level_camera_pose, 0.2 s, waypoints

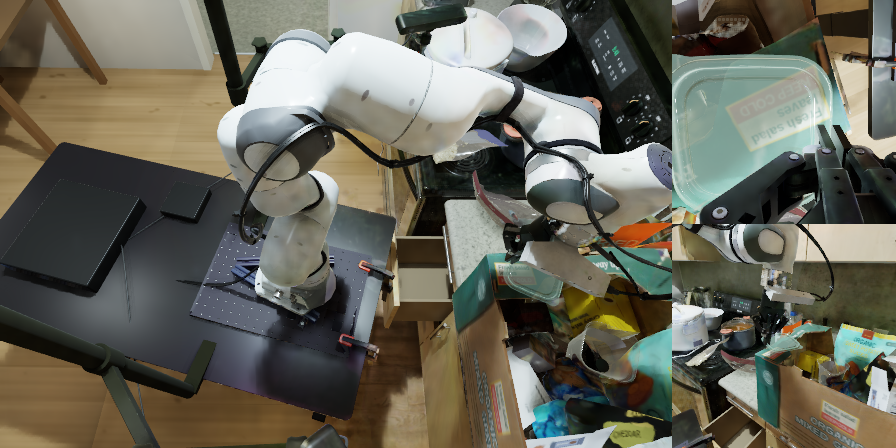R 361 732 328, -17 98 8, -90 -18 39, 6. Camera 1513, 0 88 48, 100 0 0
R590683332483598508410482539006

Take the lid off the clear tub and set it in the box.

R588686333485599507411483542000
